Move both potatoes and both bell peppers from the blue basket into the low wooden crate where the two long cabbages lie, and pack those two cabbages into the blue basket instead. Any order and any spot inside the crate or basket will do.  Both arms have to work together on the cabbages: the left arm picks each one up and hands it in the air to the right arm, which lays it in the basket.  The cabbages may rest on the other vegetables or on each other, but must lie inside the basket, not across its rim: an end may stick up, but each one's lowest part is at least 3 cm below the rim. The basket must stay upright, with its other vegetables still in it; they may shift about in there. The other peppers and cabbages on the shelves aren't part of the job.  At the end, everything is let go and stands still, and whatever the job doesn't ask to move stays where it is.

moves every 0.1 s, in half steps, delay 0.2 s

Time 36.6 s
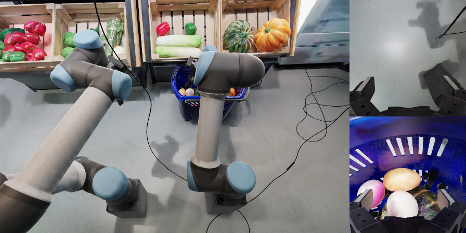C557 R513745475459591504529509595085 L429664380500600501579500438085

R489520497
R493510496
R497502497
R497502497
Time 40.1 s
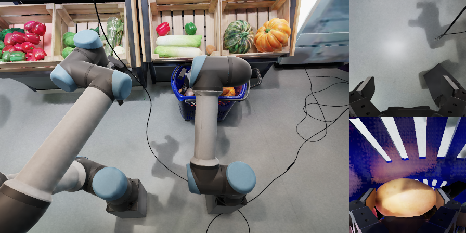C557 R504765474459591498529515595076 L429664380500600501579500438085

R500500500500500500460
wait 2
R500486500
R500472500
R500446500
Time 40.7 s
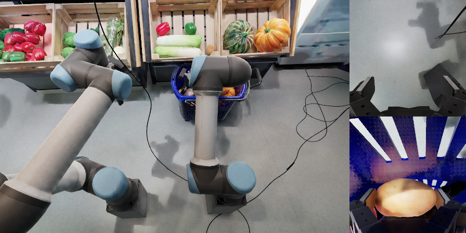C557 R504765474459591498529515595076 L429664380500600501579500438085

R498432501
R506414500504500499490
R513406503
R528382503507498496490
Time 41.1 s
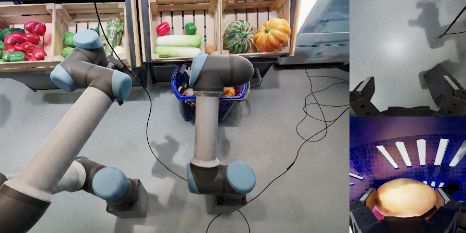C557 R504754473459591498529515595076 L429664380500600501579500438085

R538368504509498494490
R545356504510498491490
R547358504511498493490
R547360504511496489490
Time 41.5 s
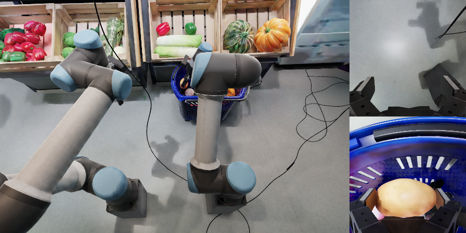C557 R510732474462593502528510595076 L429664380500600501579500438085

R549360503515496486490
R549366505517494479490
R549370505520492474490
R552378515522490467490
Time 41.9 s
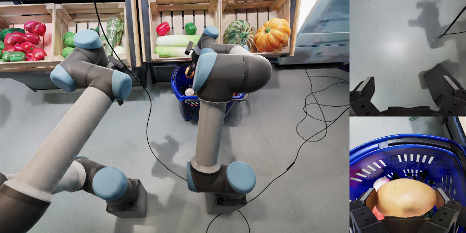C557 R518708474470595508526500597076 L429664380500600501579500438085

R549384522523490465490
R549402549522490465490
R547414572522490467490
R542436602521492469490
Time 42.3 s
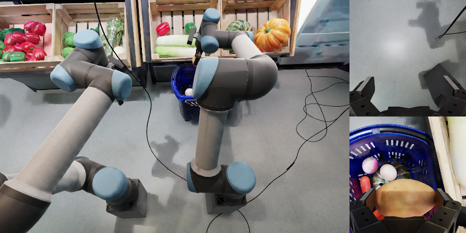C557 R528686480492597521517480597076 L429664380500600501579500438085

R538452616519492472490
R535466627516492475490
R535468627516492475490
R536476625516494475490
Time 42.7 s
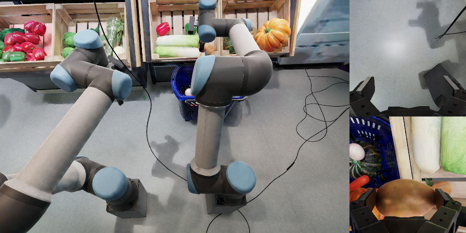C557 R536677502508594533507467594076 L429664380500600501579500438085

R536482625516494475490
R535512615511494480490
R535536606508494483490
R534578588506496490490
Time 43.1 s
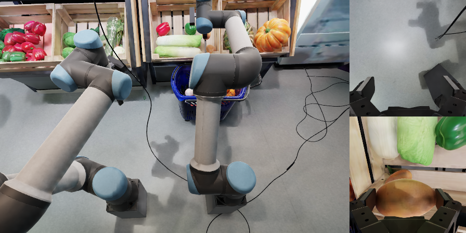C557 R541675522519589541499459591076 L429664380500600501579500438085

R536602579505498495490
R534610563
R530598556
R521570538
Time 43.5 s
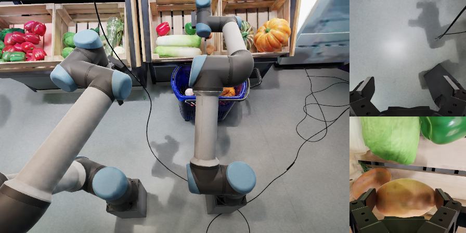C557 R548694538522587544496456590076 L429664380500600501579500438085

R516550527
R511530516
R510524514
R506512507500500500514
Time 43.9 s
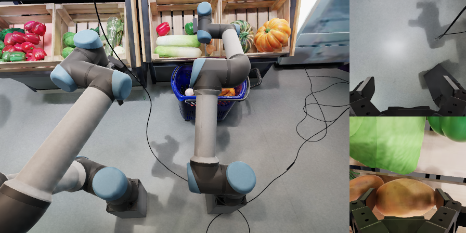C557 R550703542522587543496456590076 L429664380500600501579500438085

R505504503500500500509
R504498501500500500509
R504498501500500500505
hold
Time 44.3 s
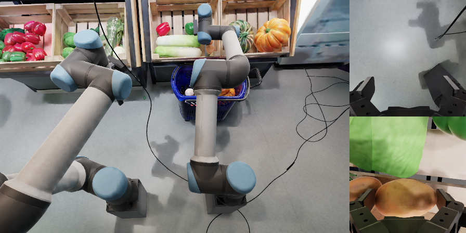C557 R550704543522587543496456590085 L429664380500600501579500438085

hold
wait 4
R496488495 L505500511502502501492
R493476489 L513500524502504501492
R484444473 L530502556505510503492
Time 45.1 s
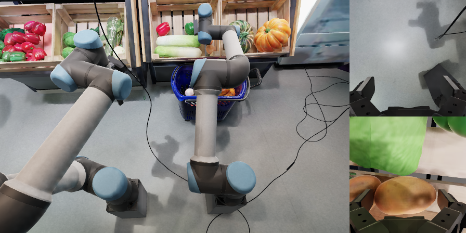C557 R551703543522587543496457590085 L430664380500600501579501438084

R479418460 L542502580507514504500
R474390441 L556502607512520507500
R473380431498500501500 L561500618515522508500
R482386412492500502500 L565500625517524508500
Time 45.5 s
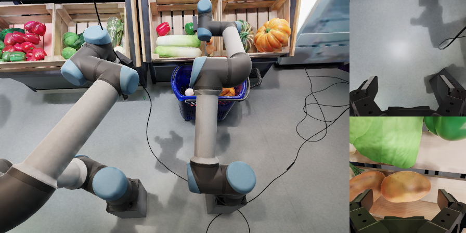C557 R548691536522588543496457590085 L436665393498600505574505432077

R492398401488500503500 L565500625515524508500
R510426383483500507500 L565502625515524508500
R521446378479500508500 L565502625515524508500
R534474375475498509500 L567502623517524508500
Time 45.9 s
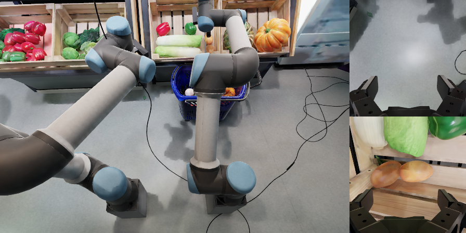C557 R547672516519592535497465594085 L449665419493598517560517422077

R539488377474498509500 L567500623515524508500
R545500378472498510500 L567500623515524508500
R545500378472498510500 L565502625515524508500
R545500378472498510500 L567502625515524508500
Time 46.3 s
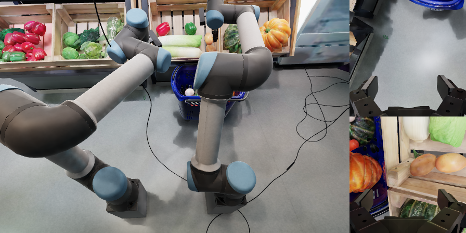C557 R553671496513597521497479598085 L460666439492596526549527417077

R545500378472498512500 L567502625515524508500
R545500378472498512500 L567502625515524508500
R545502378474498509500 L567502623515524508500
R542502387475498509500 L567502623515524508500
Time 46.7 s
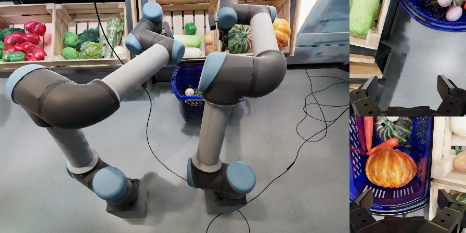C557 R563672471505600500496500600085 L473666464491592537532538413077

R539502398477500508500 L567502625514524506500
R526500429483500507500 L567506625514522506500
R516498452490500503500 L567508625515522508500
R504498478 L559522625515520508500
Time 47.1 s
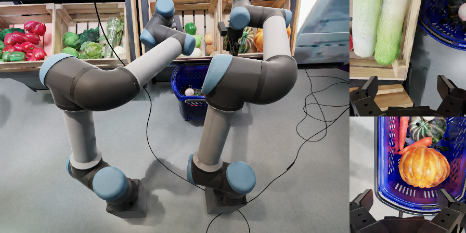C557 R569672456501599488496512599085 L484667484493589546519546413077

R503498489 L555534624512520507500
R501498496 L541550611509516504500
L531556599507512504500
L517566586505508503500
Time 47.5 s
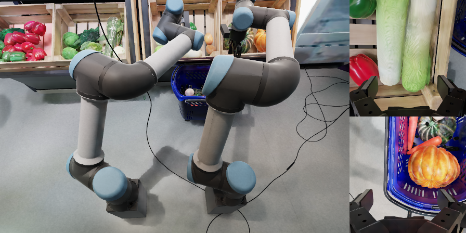C557 R570672453501599486496514599085 L494674508496584554505554416077

L514570581503506503500
L505578571
L501580566
L496564547
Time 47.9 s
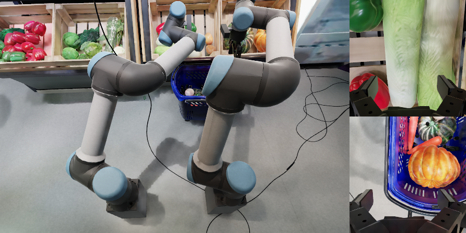C557 R570672453501599486496514599085 L497687522496583555501555417077

L497544534
L496520516
L498510509
hold
